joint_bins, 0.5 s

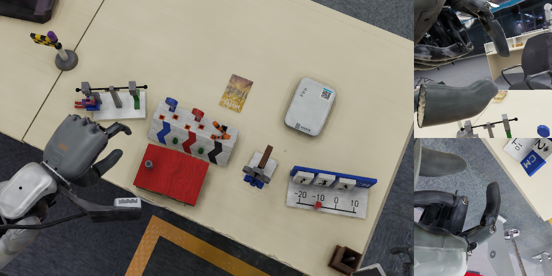R joints -2 -55 29 -125 15 -7 30, 342 -263 218, 7 50 -86, 93 28 24, 26, tips -48 148 34, -13 177 84, -19 121 31, -40 123 35, -59 115 34. L joints 18 22 -3 -148 -54 -28 18, 300 246 299, 56 -15 -81, -82 5 -57, 33, tips 44 -119 89, 41 -157 121, 16 -111 61, -1 -116 67, -23 -112 66. Camera 140 -5 1228, 25 13 -96, 47 -88 0

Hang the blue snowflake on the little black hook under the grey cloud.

150 118 108 130 141 126 115 128 128 128 128 128 128 128 128 128 128 128 128 128 128 128 128 148 122 153 125 148 141 123 87 128 128 128 128 128 128 128 128 128 128 128 128 128 128 128
